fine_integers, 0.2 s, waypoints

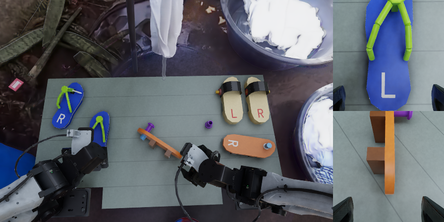R 119 -83 167, 39 56 -73, 83 -56 1, 67. L 160 235 155, 49 0 -87, 1 -100 0, 88. Camera 55 3 883, 31 -3 -95, -3 -100 2
11888,-8299,16674,-23328,-12439,-9369,6747,16019,23529,15517,-30368,-117,-8009,8774

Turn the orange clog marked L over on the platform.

12205,-7003,16800,-23330,-12148,-9518,6854,16039,23562,15517,-30405,-102,-7974,8872
